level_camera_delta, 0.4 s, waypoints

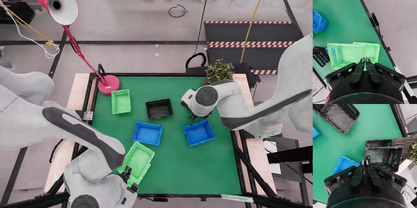R 209 776 285, 15 97 18, 65 -23 72, 5. L -141 754 -26, 10 98 18, -49 21 -84, 5. Camera 922, -1 92 40, 100 1 0

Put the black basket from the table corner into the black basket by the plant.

R499510546499491500495 L470533464501507499495
